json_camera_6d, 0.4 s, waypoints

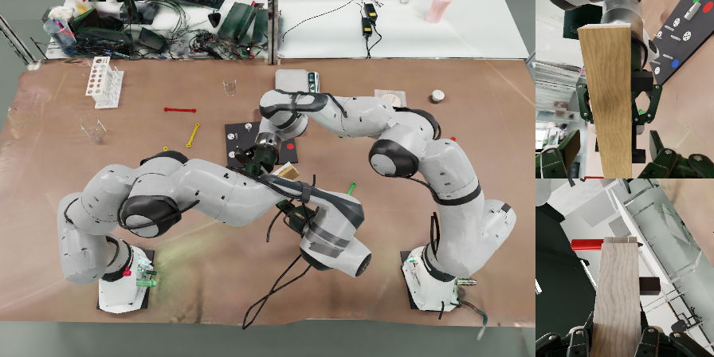R -43 63 1134, -23 86 -45, 48 51 71, 45. L 16 59 1101, -61 -41 68, 49 48 73, 74. Camera 1286, 0 -45 -89
{"right": {"position": [-0.043, 0.063, 1.134], "rotation": [-0.845, 0.057, 0.532, 0.484, 0.505, 0.714], "gripper": 0.045}, "left": {"position": [0.016, 0.059, 1.101], "rotation": [0.627, -0.774, 0.094, 0.488, 0.483, 0.726], "gripper": 0.074}}

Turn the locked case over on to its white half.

{"right": {"position": [-0.043, 0.063, 1.134], "rotation": [-0.843, 0.053, 0.535, 0.487, 0.499, 0.717], "gripper": 0.005}, "left": {"position": [-0.005, 0.043, 1.119], "rotation": [0.632, -0.771, 0.081, 0.502, 0.487, 0.715], "gripper": 0.075}}
